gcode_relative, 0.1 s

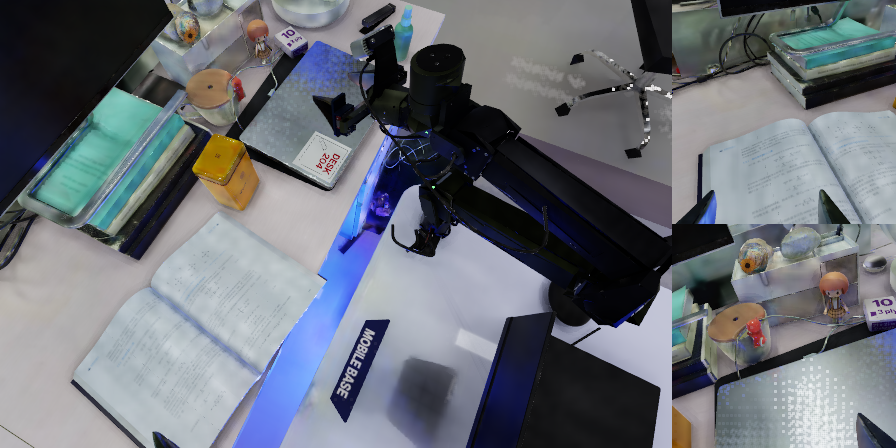R 251 -363 398, 95 -15 -27, -22 -95 -23, 87. L 209 199 398, 90 -38 -22, -39 -92 -1, 49. Camera 70 -10 823, 16 -31 -94, -89 -46 0

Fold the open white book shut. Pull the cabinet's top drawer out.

T1 G91 G1 X-5.8 Y-12.6 Z-3.1 A3.1 B0.0 C-2.1 S87.4
T2 G91 G1 X-8.9 Y-10.3 Z-8.1 A1.3 B1.1 C-0.4 S31.2
